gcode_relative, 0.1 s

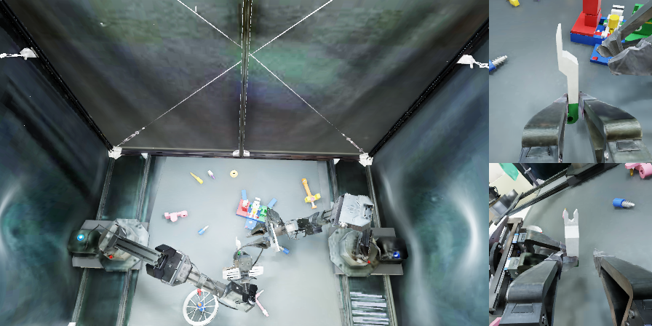R 18 -39 90, -24 95 -18, 87 13 -47, 30. L -16 -2 55, 88 15 -45, 14 -99 -6, 9. Camera -202 5 1269, 43 -2 -90, 2 -100 3

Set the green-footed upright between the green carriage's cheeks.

T1 G91 G1 X0.0 Y0.0 Z0.0 A0.0 B0.0 C0.0 S29.3
T2 G91 G1 X0.0 Y0.0 Z0.0 A0.0 B0.0 C0.0 S0.0
